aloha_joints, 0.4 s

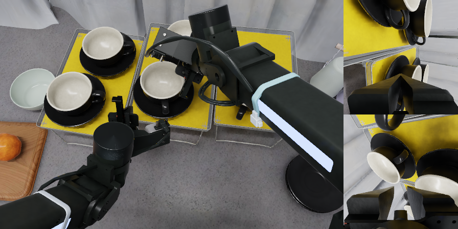R joints 22 120 95 -18 2 -48, 538 -44 251, 67 25 -70, -73 43 -53, 22. L joints -27 101 42 35 -23 81, 428 92 201, 90 -8 -43, 43 -5 90, 0. Camera 149 -9 752, 43 1 -90, -2 -100 -2
[-0.465, 1.764, 0.728, 0.609, -0.395, 1.412, 0.00, 0.386, 2.100, 1.663, -0.307, 0.026, -0.845, 0.25]

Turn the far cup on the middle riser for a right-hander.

[-0.530, 1.975, 0.756, 0.811, -0.620, 1.320, 0.00, 0.469, 2.338, 2.024, -0.395, 0.264, -0.212, 0.26]
